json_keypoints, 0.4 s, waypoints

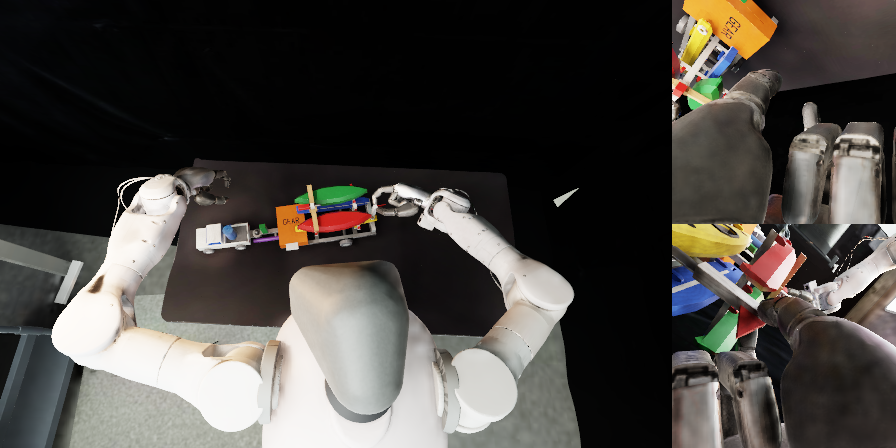R 476 -65 181, -34 85 -41, -94 -32 12, 9, tips -39 -88 189, -36 -106 193, -20 -80 98, 0 -81 92, 18 -88 81. L 489 389 219, 2 -35 -94, 99 12 -2, 33, tips -43 76 191, -41 121 197, -16 79 100, 3 80 94, 21 85 83. Camera 67 45 1156, 34 1 -94, 4 -100 0
{"right": {"points": [516.2, -166.6, 230.4, 489.0, -60.3, 179.6, 462.2, -69.4, 183.0], "thumb": [-39.1, -88.2, 189.3], "index": [-35.9, -106.1, 193.1], "middle": [-20.5, -79.6, 98.2], "ring": [-0.1, -80.7, 92.5], "little": [18.2, -88.2, 80.8]}, "left": {"points": [486.3, 430.1, 331.3, 515.0, 391.9, 218.1, 462.8, 385.4, 219.3], "thumb": [-43.1, 76.0, 191.2], "index": [-40.7, 121.0, 196.8], "middle": [-16.2, 79.4, 100.4], "ring": [3.0, 79.5, 93.8], "little": [21.4, 84.9, 82.7]}}

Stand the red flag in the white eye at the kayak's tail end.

{"right": {"points": [516.2, -166.9, 215.7, 484.9, -62.0, 165.3, 466.1, -68.4, 167.7]}, "left": {"points": [486.3, 430.4, 331.3, 516.4, 392.2, 218.1, 461.6, 385.3, 219.4], "thumb": [-43.1, 76.1, 191.2], "index": [-40.6, 120.7, 196.7], "middle": [-16.1, 79.3, 100.5]}}
